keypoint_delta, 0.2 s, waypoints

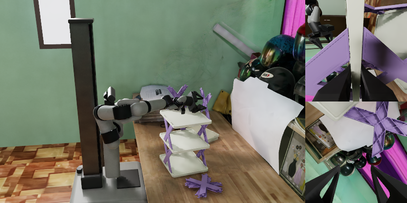R 294 592 1595, 89 26 37, -16 -58 80, 66. L 170 733 1829, 31 17 -94, -5 99 16, 15. Base. Camera 1079, 0 34 94, 100 0 0

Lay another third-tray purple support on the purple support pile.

R493510551511478499499472503 L500500500501486498499514502
